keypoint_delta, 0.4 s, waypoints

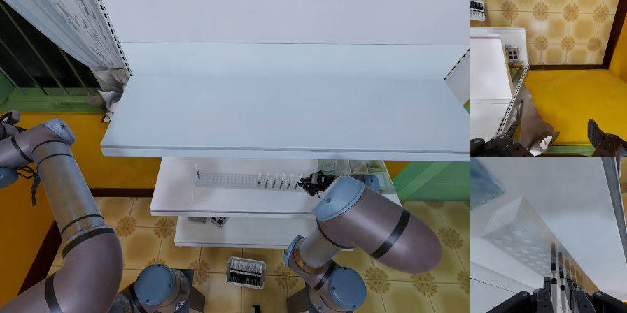R 291 1005 549, -63 66 40, -55 -2 -84, 22. L -641 664 512, 0 88 48, -100 -2 3, 88. Camera 1656, -2 82 57, 100 2 0

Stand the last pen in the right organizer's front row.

R435490464502503499502503499 L500500500
